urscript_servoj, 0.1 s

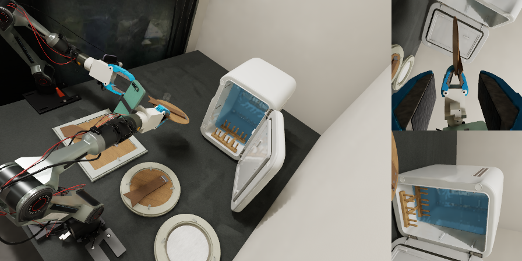R joints 12 58 -40 33 15 21, 343 -151 247, 80 43 -42, 41 13 90, 2. L joints 52 65 -20 51 -54 -15, 277 60 228, 54 -84 -1, 36 22 91, 49. Camera -44 -707 863, 52 50 -69, 83 -50 27
servoj([0.2153, 1.0074, -0.6927, 0.5768, 0.2672, 0.3635]) # right
rq_move(251) # right
servoj([0.9161, 1.1303, -0.3481, 0.8889, -0.9348, -0.2613]) # left
rq_move(175) # left

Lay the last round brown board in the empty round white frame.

servoj([0.2088, 0.9944, -0.7127, 0.6048, 0.3005, 0.2796]) # right
rq_move(255) # right
rq_move(174) # left
